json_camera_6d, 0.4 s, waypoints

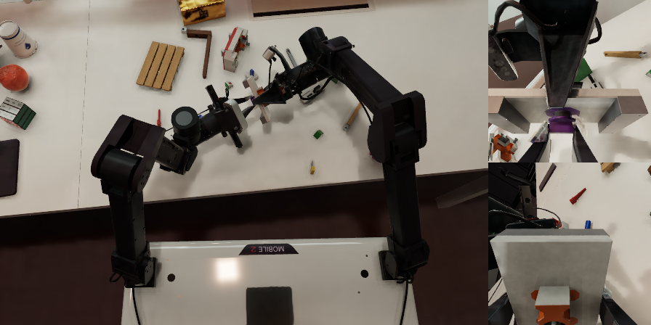R 39 -164 897, -89 38 27, 13 -36 92, 68. L 14 -152 901, 84 -50 22, 44 85 28, 21. Camera 902, -1 -33 -95
{"right": {"position": [0.039, -0.164, 0.897], "rotation": [-0.446, -0.852, -0.274, 0.128, -0.364, 0.923], "gripper": 0.068}, "left": {"position": [0.014, -0.152, 0.901], "rotation": [0.329, 0.138, -0.934, 0.440, 0.853, 0.281], "gripper": 0.021}}

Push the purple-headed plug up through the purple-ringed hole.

{"right": {"position": [0.039, -0.164, 0.897], "rotation": [-0.448, -0.851, -0.274, 0.129, -0.364, 0.922], "gripper": 0.028}, "left": {"position": [0.025, -0.155, 0.899], "rotation": [0.329, 0.132, -0.935, 0.439, 0.855, 0.275], "gripper": 0.000}}
